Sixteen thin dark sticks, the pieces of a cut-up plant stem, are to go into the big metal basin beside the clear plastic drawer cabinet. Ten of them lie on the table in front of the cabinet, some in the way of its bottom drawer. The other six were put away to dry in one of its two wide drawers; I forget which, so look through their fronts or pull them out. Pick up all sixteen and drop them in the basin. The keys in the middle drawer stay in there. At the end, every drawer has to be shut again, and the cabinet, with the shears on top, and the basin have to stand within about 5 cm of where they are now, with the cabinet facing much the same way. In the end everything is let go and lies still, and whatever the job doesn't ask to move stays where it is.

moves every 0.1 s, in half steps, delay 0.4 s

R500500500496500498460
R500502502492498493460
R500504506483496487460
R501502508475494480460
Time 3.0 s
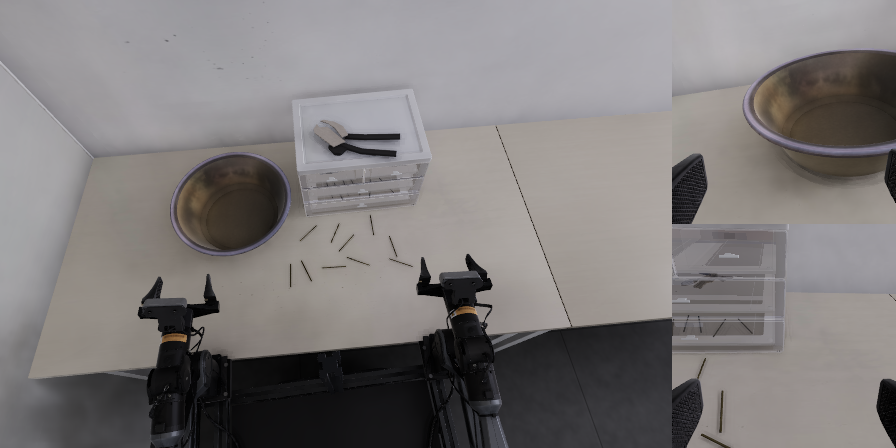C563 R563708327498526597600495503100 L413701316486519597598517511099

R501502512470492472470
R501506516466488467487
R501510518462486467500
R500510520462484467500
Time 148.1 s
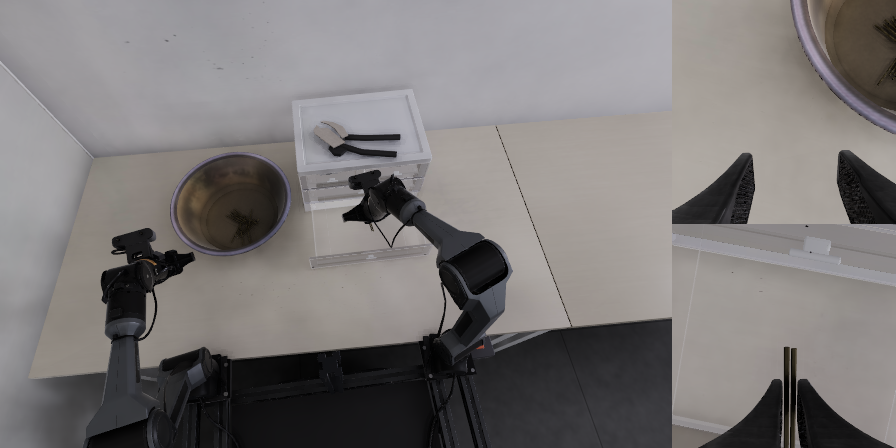C563 R519721365490595529595501530007 L400700328479585548594504533046

R408464501499492518494
R428468498499494514494
R426468494501494514494
R418468494503494516494
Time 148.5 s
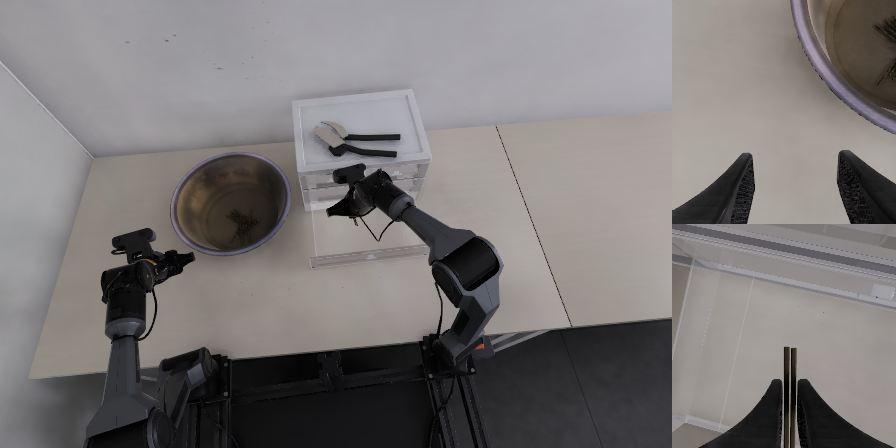C563 R508716367484594529594506534007 L400700328479585548594504533046

R404464493505494518494
R426468494505494516494
R424466496509496517494
R414466497511496519494
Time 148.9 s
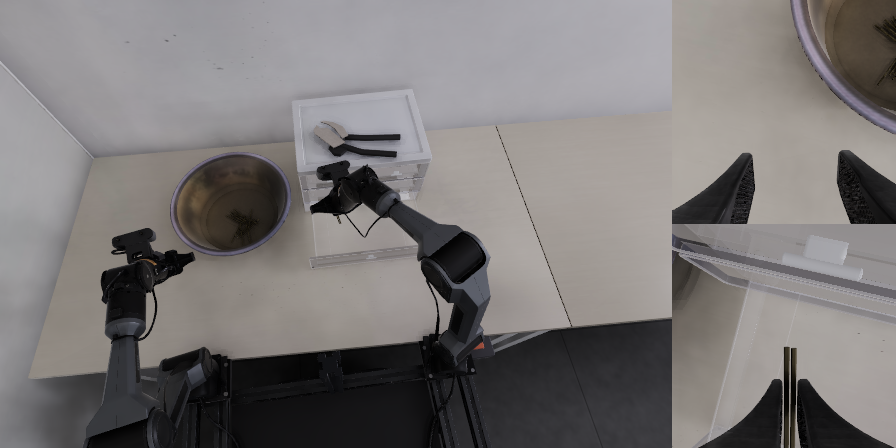C563 R497715367477593528592512537007 L400700328479585548594504533046

R402464500512496521494
R424466498511494517494
R424466502513494515494
R415466505515494515494
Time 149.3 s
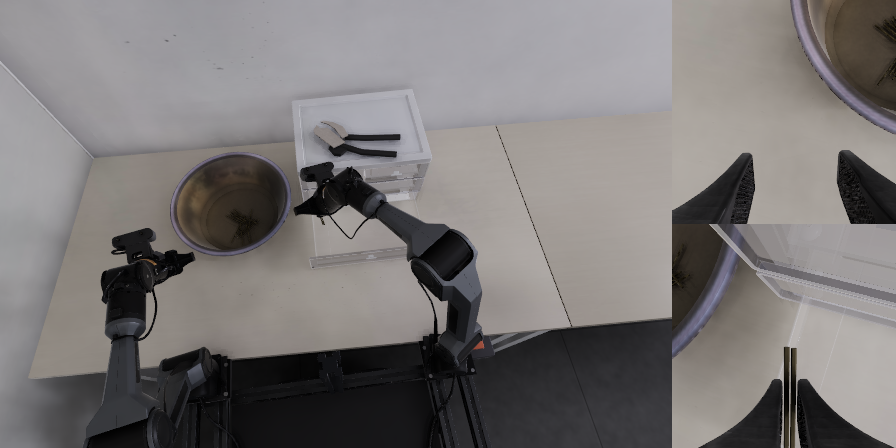C563 R486714366471592528591516539007 L400700328479585548594504533046

R403464509517494517494
R425466504513494515494
R427468508513494513494
R419468514515494513494
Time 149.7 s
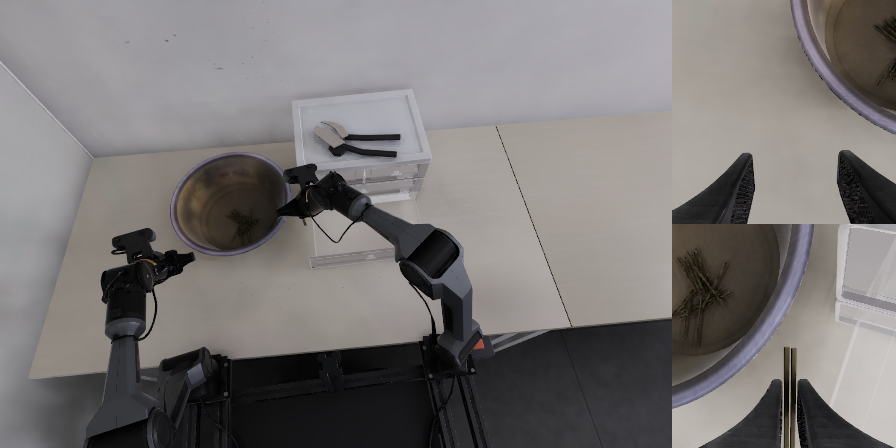C563 R474714366465589531588520542007 L400700328479585548594504533046

R406466517517492513494
R427468508513494511494
R429472509513492511494
R425478514513490509494
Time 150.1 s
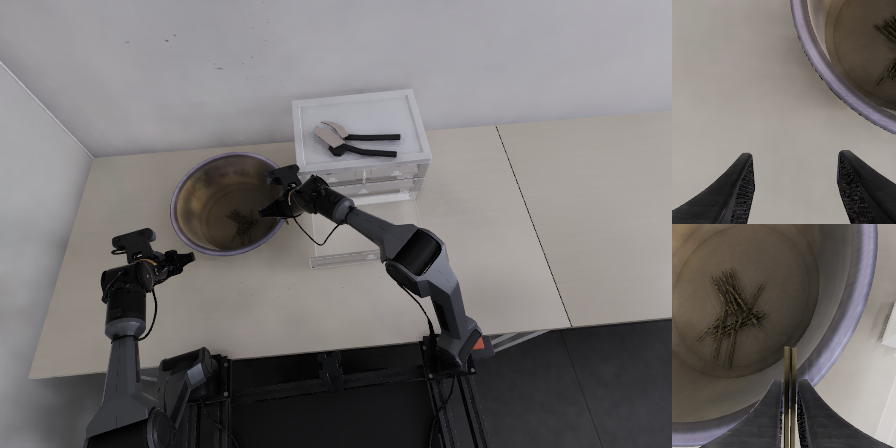C563 R462714367460585534586522545007 L400700328479585548594504533046

R412484519515490509494
R435482509513492507494
R441494507514490505494
R439506511514488503494
